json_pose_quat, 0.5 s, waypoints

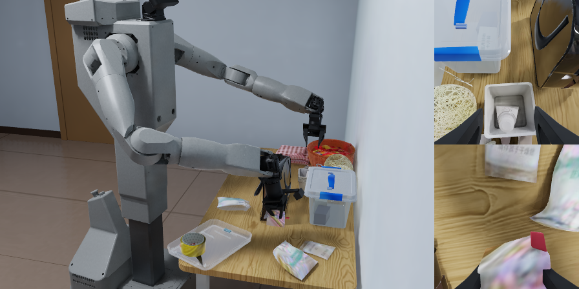R 700 -174 94, 25 1 -97, 3 -100 0, 40. L 700 312 213, 12 -74 -67, -99 -16 1, 48. Base. Head 0 57. Camera 1086 -1591 907, -38 86 -34, 91 41 0
{"right": {"position": [0.700, -0.174, 0.094], "rotation": [0.001, -0.992, -0.016, -0.127], "gripper": 0.040}, "left": {"position": [0.700, 0.312, 0.213], "rotation": [0.266, 0.696, -0.591, 0.310], "gripper": 0.048}, "base": [0.000, 0.000, 0.000], "head": [0.000, 0.994]}

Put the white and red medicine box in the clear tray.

{"right": {"position": [0.688, -0.174, 0.102], "rotation": [0.010, -0.991, -0.021, -0.133], "gripper": 0.038}, "base": [0.000, 0.000, 0.001]}
